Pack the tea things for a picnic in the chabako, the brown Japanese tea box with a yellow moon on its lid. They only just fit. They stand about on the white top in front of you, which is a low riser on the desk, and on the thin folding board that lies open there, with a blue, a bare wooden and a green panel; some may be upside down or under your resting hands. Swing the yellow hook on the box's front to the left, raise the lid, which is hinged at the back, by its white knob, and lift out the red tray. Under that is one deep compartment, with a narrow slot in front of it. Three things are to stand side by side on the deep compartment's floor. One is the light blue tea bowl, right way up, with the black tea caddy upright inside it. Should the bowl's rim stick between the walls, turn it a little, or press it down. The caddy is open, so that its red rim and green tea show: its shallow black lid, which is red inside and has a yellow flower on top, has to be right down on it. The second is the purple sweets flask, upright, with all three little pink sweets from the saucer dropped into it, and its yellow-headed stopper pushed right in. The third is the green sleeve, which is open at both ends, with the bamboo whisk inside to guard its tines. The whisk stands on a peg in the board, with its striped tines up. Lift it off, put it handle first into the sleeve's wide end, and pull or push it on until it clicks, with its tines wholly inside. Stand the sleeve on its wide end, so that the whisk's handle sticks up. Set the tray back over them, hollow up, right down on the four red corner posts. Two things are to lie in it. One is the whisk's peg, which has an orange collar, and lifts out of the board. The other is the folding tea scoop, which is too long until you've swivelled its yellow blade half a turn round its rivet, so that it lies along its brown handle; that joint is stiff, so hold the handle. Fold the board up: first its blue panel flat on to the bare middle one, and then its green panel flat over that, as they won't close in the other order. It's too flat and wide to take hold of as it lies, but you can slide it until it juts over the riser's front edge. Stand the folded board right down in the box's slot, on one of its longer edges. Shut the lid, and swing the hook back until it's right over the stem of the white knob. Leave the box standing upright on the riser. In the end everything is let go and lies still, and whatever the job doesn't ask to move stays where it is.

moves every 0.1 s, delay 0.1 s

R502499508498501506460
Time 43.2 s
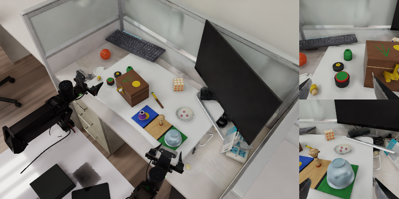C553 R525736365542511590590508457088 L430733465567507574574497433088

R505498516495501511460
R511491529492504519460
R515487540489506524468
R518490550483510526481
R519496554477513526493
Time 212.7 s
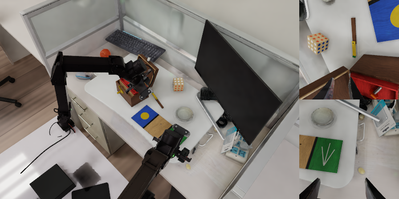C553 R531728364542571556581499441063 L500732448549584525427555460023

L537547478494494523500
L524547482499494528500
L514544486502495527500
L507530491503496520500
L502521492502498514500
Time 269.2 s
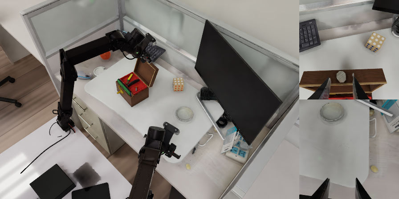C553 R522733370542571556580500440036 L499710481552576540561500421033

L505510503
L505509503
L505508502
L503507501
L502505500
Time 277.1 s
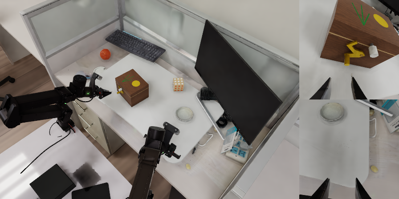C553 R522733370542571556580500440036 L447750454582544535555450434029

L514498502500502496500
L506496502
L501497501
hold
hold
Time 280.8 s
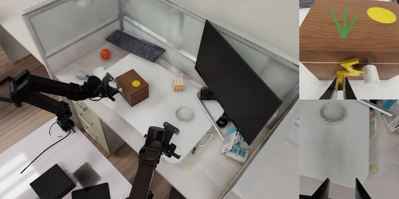C553 R522733370542571556580500440036 L458750459571550550561493421011

L499492501525500519490
L499492501525500519490
L499494500522500517490
L500495500519500515490
L499497501511500509490
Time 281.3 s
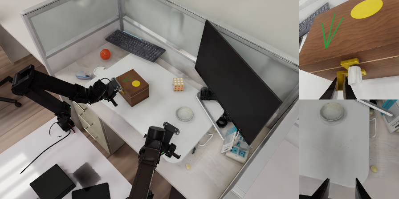C553 R522733370542571556580500440036 L458747459557546568556538427011

L499498501505500504490
L499498501503501502490
L499498501
L500498501502500501514
L500498501502500501508
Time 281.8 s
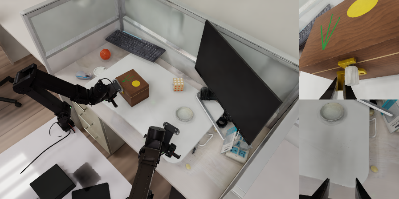C553 R522733370542571556580500440036 L458747459555545570554545429012

L500498501501500500505
hold
hold
hold
hold
hold
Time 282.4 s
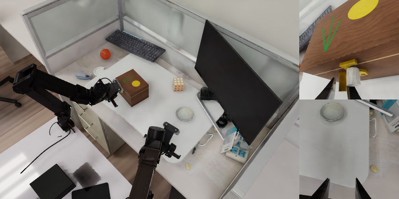C553 R522733370542571556580500440036 L458746459555544571553547430019

hold
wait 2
L495497493
L490493488
L482487481500499501531
L476483477500498502531
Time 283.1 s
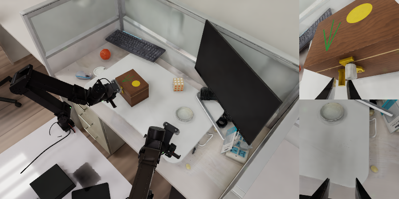C553 R522733370542571556580500440036 L456743455557543570553546428025

L479484481500498502518
L482489489500497503500
L489495496500497502500
L494498501501497501500
L497500501
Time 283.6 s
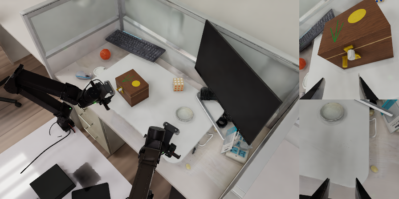C553 R522733370542571556580500440036 L450737448556544570553546428049

L498500501
L498500502
L497499502
L498500501
hold
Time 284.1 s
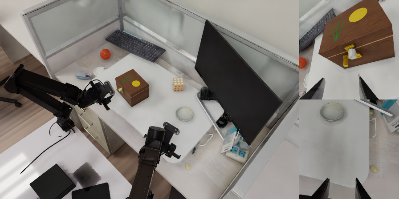C553 R522733370542571556580500440036 L450737448555544571553546429049

hold
hold
hold
hold
hold
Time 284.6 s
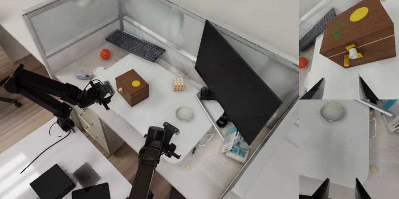C553 R522733370542571556580500440036 L449737448555544571554547430049

hold
hold
hold
hold
hold
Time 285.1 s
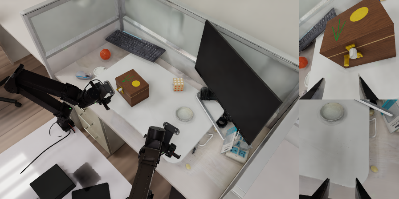C553 R522733370542571556580500440036 L449737448555544571554547430049

hold
hold
hold
hold
hold
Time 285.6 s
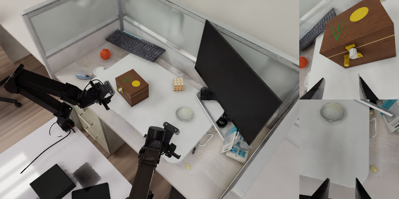C553 R522733370542571556580500440036 L449737448555544571554547430049

done
